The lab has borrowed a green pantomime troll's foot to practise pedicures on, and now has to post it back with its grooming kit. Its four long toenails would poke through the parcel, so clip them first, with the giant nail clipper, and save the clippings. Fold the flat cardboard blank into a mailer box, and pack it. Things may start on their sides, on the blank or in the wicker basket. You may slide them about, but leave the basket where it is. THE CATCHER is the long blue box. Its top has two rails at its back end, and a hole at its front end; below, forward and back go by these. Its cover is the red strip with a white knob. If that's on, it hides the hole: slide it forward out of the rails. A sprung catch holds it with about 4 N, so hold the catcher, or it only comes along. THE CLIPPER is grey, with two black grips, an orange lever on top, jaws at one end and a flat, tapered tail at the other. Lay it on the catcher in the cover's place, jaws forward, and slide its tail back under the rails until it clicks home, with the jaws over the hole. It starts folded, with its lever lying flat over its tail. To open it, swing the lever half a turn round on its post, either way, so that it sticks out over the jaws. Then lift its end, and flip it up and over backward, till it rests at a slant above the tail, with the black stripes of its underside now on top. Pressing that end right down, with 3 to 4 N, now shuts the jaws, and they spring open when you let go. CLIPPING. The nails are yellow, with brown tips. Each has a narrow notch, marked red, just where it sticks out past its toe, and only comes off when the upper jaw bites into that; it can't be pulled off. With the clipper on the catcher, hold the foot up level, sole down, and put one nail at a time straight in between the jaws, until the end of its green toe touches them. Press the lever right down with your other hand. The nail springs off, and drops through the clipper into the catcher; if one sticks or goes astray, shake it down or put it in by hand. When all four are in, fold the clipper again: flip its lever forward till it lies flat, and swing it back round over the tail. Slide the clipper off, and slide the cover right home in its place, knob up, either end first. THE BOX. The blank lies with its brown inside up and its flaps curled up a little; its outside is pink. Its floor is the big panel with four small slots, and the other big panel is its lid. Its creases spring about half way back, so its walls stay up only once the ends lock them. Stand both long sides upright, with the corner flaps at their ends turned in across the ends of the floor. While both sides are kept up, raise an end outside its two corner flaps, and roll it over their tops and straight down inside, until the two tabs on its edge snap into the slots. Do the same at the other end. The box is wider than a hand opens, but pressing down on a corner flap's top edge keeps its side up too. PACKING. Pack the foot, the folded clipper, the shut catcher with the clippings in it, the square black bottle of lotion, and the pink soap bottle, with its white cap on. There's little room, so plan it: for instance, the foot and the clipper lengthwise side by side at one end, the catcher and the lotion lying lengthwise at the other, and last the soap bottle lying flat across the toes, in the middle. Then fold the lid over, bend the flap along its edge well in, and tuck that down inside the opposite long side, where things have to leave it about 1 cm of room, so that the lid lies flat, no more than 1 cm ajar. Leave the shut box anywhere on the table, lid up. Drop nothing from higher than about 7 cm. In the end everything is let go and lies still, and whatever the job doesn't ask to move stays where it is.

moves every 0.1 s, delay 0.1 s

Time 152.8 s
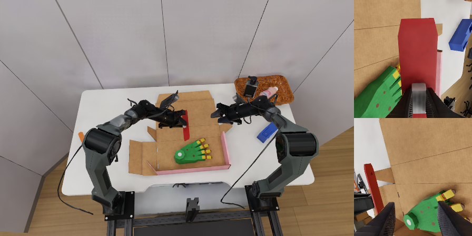C561 R536721369431571514569570485044 L503725363572569504569427503013

R468496511503491496494
R461495512503489496500
R472496510503492497500
R474496508502492497494
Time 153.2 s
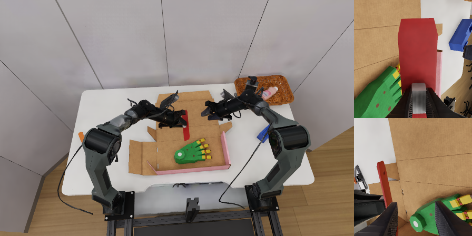C561 R525720372432573508572569492038 L503725363572569504569427503013

R475495507502492497494
R475495505502491498500
R478495504502492498500
R482496503502494498500
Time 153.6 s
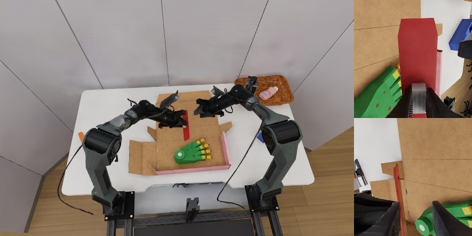C561 R517719374432574502574568498033 L503725363572569504569427503013

R489497502502496498500
R491497502502496499500
R492496502502496499500
R490496502502496499500
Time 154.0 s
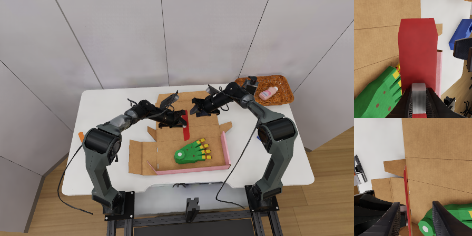C561 R513719374433574499574567500033 L503725363572569504569427503013

R490496502502496499500
R490496502503496499500
R491496502503496498500
R493496501503497498500
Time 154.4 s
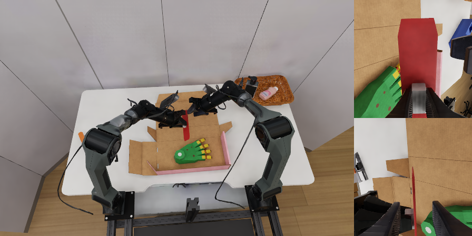C561 R510719375433574497574567502033 L503725363572569504569427503013

R496497500502497499500
R498497500502498499500
R499497501503498499500
R499497501503499499500
